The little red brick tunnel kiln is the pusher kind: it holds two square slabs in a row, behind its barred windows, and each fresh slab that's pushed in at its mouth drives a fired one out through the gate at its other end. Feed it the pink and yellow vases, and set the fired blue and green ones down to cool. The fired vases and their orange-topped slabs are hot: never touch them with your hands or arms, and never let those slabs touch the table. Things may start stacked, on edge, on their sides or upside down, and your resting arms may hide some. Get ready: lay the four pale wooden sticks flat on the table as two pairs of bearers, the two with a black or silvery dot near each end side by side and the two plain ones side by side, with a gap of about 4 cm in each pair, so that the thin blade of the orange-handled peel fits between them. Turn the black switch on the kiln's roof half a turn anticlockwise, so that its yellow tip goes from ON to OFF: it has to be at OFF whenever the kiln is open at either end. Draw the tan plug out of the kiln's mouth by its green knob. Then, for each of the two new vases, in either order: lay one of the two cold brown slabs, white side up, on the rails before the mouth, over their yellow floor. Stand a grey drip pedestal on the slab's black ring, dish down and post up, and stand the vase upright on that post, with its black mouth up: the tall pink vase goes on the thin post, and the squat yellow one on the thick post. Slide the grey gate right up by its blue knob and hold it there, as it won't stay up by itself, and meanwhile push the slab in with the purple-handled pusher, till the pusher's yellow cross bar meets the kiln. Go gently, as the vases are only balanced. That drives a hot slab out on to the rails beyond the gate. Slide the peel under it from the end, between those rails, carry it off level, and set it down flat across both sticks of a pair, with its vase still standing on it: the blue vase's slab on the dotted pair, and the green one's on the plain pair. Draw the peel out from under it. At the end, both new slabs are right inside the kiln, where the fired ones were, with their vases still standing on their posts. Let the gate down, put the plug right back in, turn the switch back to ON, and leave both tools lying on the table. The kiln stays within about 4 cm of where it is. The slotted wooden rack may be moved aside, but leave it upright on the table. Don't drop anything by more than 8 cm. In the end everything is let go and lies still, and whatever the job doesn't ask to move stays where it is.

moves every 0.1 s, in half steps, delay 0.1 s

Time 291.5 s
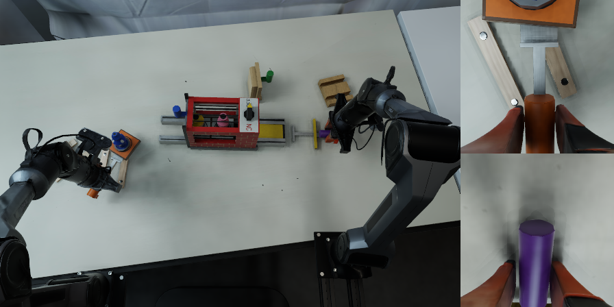C570 R576716341485599500497500400022 L426706304506599509591498458022

L499502476504474503490
L499502476506474503490
L499502476506474501490
L499502476506472501490
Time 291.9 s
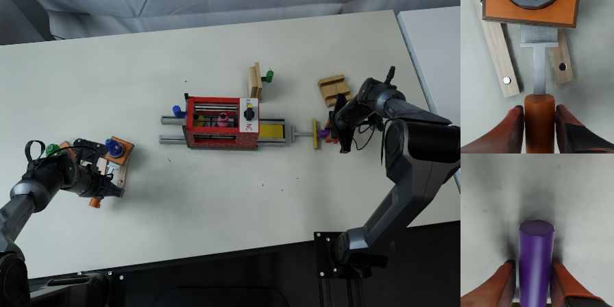C570 R576716341485599500497500400022 L426707299504599509596499472022

L499504476504472501490
L501508480504476501490
L500510486504480503490
L499510492506486503490
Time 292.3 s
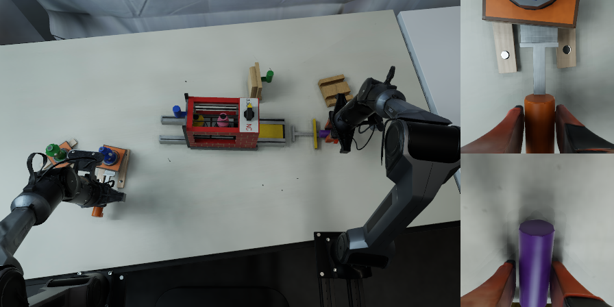C570 R576716341485599500497500400022 L426709294503600509599498488022

L500510498506492503490
L499510504506498501490
L501512506
L501514504
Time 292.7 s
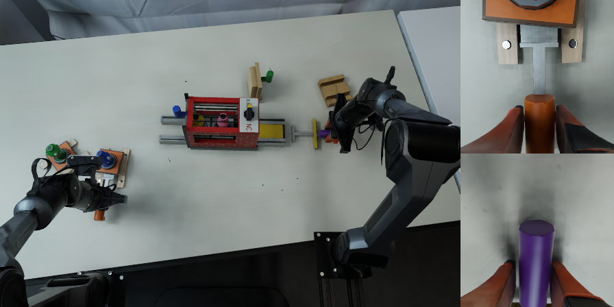C570 R576716341485599500497500400022 L425711293501599511600499493022

L502514502
L502510502
L501504504
L501502504
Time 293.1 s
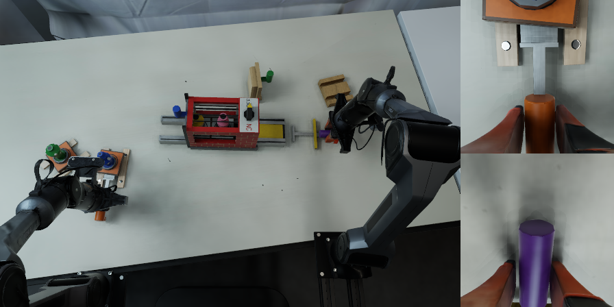C570 R576716341485599500497500400022 L425712293501599511600500493022

L501502504
L501502504
hold
hold
hold
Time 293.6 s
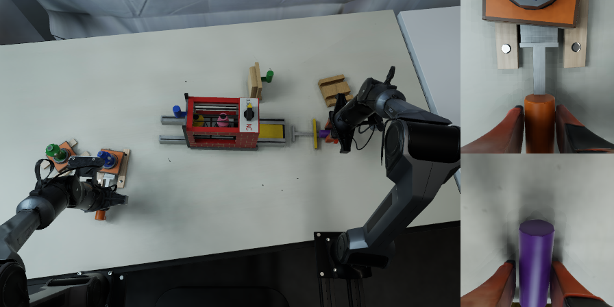C570 R576716341485599500497500400022 L425712293501599512600500493022

hold
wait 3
R500500498500500500523 L501500496
R500500498500500500523 L501500494
R500498500500500500515 L501500492
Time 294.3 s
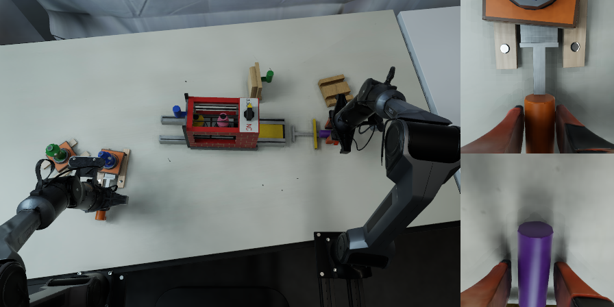C570 R577716340486599500497500400035 L426713293501599512600500493022

R497496504 L501500492
R500470502 L501500492502498500490
R504444501 L501498492
R499432508506486499500 L501496496
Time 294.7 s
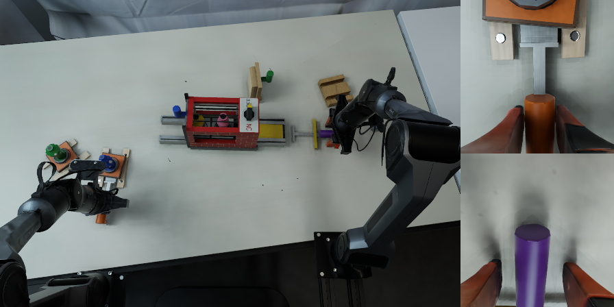C570 R577715340486599500498500400043 L426714291501599510600500492022

R492430515510474497500 L500494498
R483444522517464496500 L500496500
R478456527519458497500 L500500502
R472462528521454497500 L497502504
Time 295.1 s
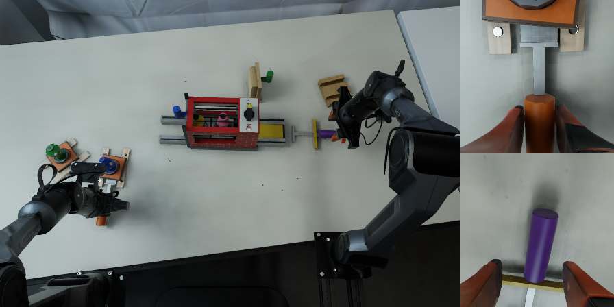C570 R577707342487599503510505401043 L426714290501599511600500492022

R471464530521454495500 L499502504
R471464532523454495500 L500504502
R471466532523454497500 L500506500
R471466534525454497500 L500508500
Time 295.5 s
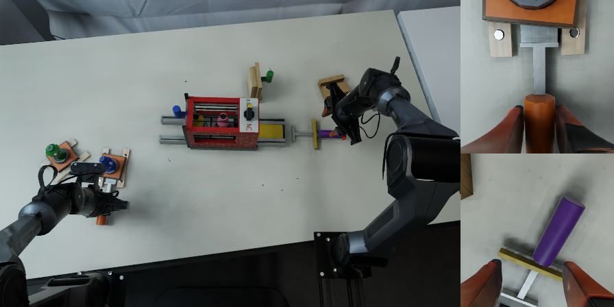C570 R573704344487599508536512407043 L426714291501599512600500492022

R471464534525454497500 L500510500
R469464536525454497500 L500508498
R469464536525454497500 L499506496
R469464536525454497500 L499504494
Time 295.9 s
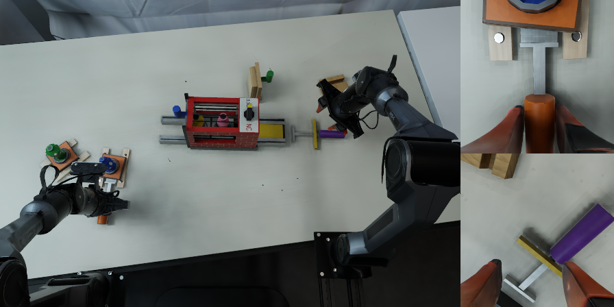C570 R570701347486598514558519421043 L426715291501599513600500493022

R469464536525454497500 L499504494
R467464534527454498500 L498502486
R467464534527454498500 L497502475
R467464534527454498500 L496502457
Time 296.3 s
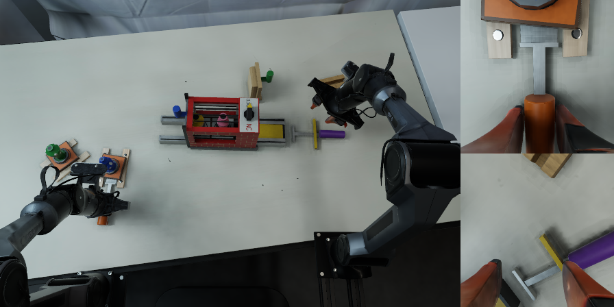C570 R566699350483597519577525441043 L426716290501599513600500493022

R467464534525454497500 L494500443
R467464534525454497500 L494500428
R469466536525456497500 L493500422
R467468534525456497500 L495500421
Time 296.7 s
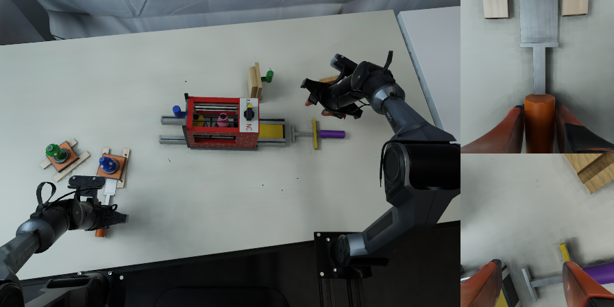C570 R563696354479595524589529465043 L425716282501599513600500492022

R467468534524454499500 L495500421496498499490
R467470532524454499500 L497500447
R467472532522454499500 L498500471
R466476528520454499500 L497498490
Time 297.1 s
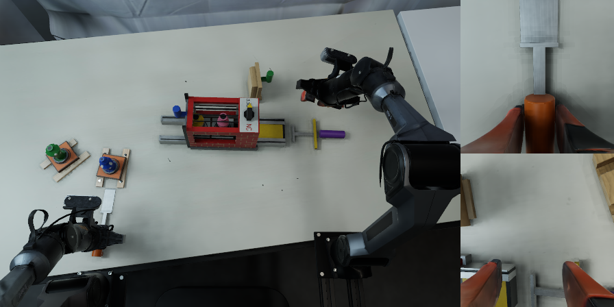C570 R559693357473592529595530492043 L425716272501599513600500493022

R466478526520454499500 L497498492
R464480523518454499500 L499500492
R464480523518452499500 L499500494
R464478523518452499500 L499500494
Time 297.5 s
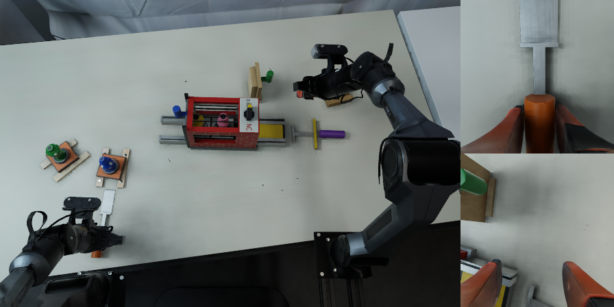C570 R556691361468590531594527519043 L425716271501599513600500493022

R462478523518452499500 L501500496
R462480523518454499500
R462480523520454499500
R463480521520454501500
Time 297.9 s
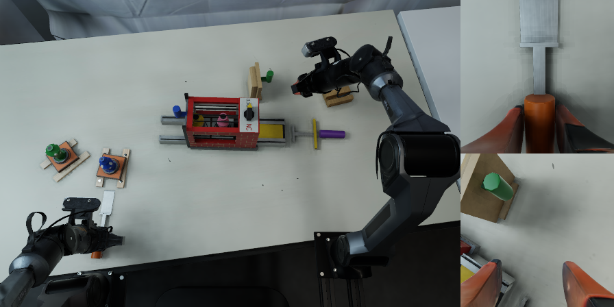C570 R552689365462587530586522545043 L425716271501599512600500493022

R463480521518452501500
R463480521518452501500
R463480521518452499500
R463482519518452499500
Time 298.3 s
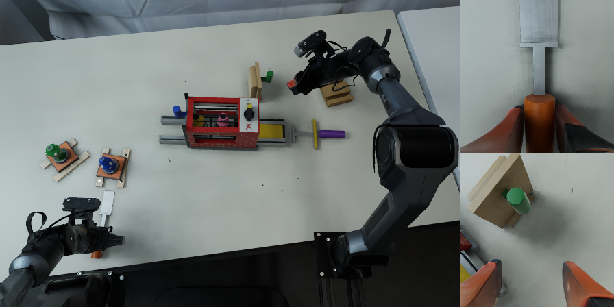C570 R548688368456585528572515568043 L425716271501599512600500493022

R463482519518452499500
R463482519518452501500
R463482517518454501500
R468484512512468502500
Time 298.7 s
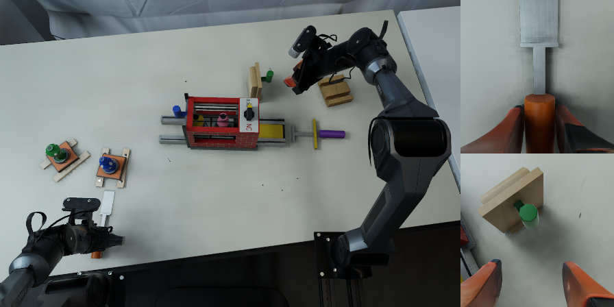C570 R545687371451584525553506585043 L425716271501599512600500493022

R471490508510478503500
R473496508506484503500
R473498508506486503500
R471498508505488505500
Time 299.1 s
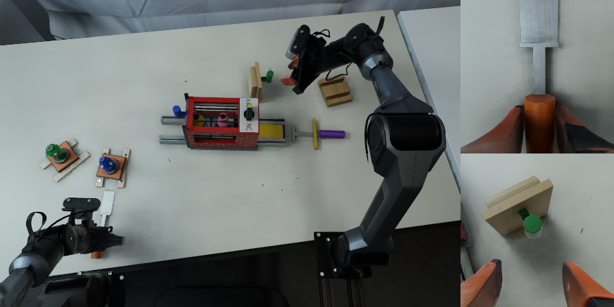C570 R543687373449583522542501591043 L425716271501599512600500493022

R471498508505488505500
R472496510505490505500
R479494509504492503500
R481490505503496505500
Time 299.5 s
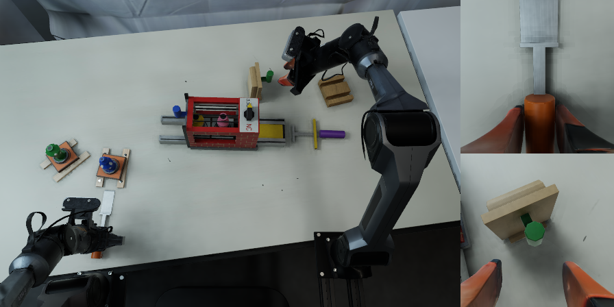C570 R541689374448583521537500593043 L425716271501599512600500493022

R483488504
R485488504
R486488502
R486488502
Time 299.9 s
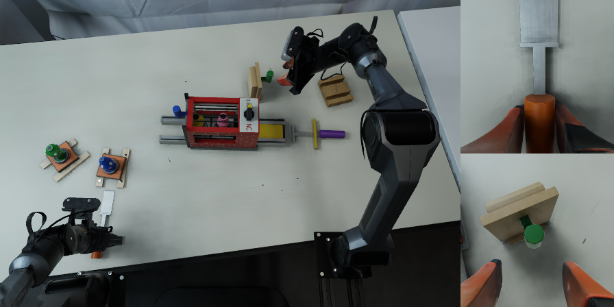C570 R540689374447582521536499593043 L425716271501599512600500494022

R488490502
R492490503
R496494501
hold
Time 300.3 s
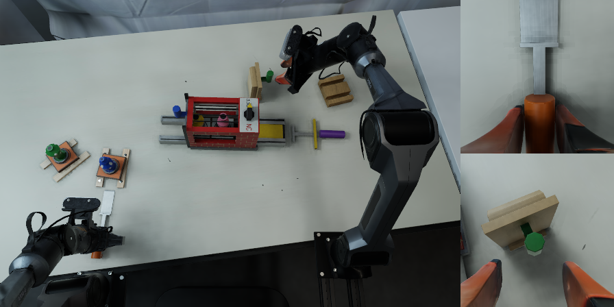C570 R539688374446581522536499593043 L425716271501599512600500494022

hold
hold
R489516505500494498500 L500500500500500500514
R479532509500488498500 L500500500500500500514
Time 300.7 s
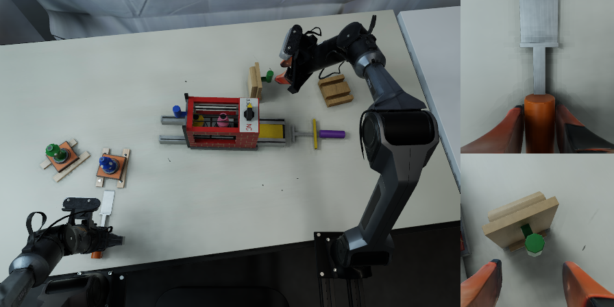C570 R538688374446581521536499593043 L425716271501599512600500494024

R472544512500488498500 L500500500500500500510
R472550512498490500500
R474542512 L498476498
R478536513 L497456495
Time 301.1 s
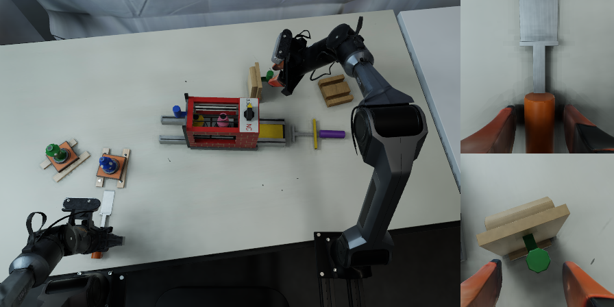C570 R534694375445582517529500596043 L425716270501599512600500494035

R488522512 L496436499510500501500
R496512512 L495432509520500503500
R501506508 L496444514522500503500
R505504509 L496450518526500504500
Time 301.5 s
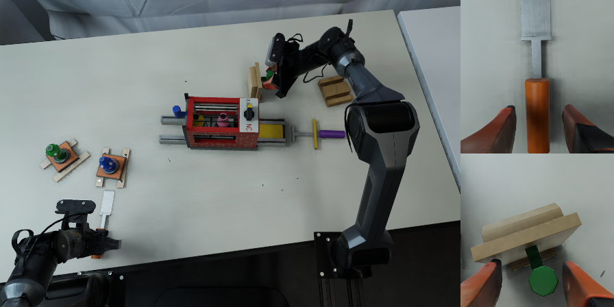C570 R531698376444582515528501596043 L425707269501599517600500492035

R505504507 L495456522528498504500
R503504505 L495460522528498504500
R504502503 L495466520524498501500
R502502500 L496470518520498501500
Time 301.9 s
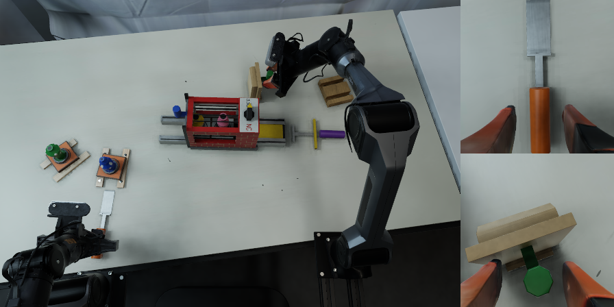C570 R531698376445582516528500596043 L425701271499595531600503493035

L496472516518500503500
L500472516520500503500
L500472516520500501500
L498474516520500501500
